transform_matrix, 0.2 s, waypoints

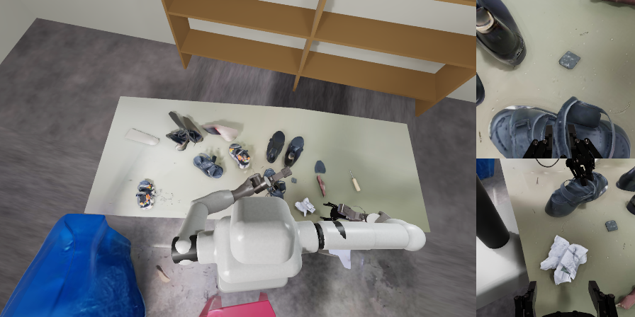R 126 -426 123, 33 69 -64, 90 -44 0, 69. L 326 -198 79, 19 -50 -85, -94 -35 0, 19. Camera -2 49 1435, 35 -2 -94, -9 -100 -2
right matrix: 0.282 0.899 0.334 0.126 0.576 -0.438 0.690 -0.426 0.767 -0.002 -0.642 0.123; gripper: 0.069
left matrix: 0.296 -0.936 0.191 0.326 -0.793 -0.352 -0.496 -0.198 0.532 -0.004 -0.847 0.079; gripper: 0.019

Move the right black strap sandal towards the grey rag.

right matrix: 0.282 0.899 0.334 0.126 0.577 -0.437 0.690 -0.426 0.767 -0.002 -0.642 0.123; gripper: 0.070
left matrix: 0.290 -0.939 0.186 0.323 -0.796 -0.344 -0.498 -0.198 0.532 -0.004 -0.847 0.078; gripper: 0.036
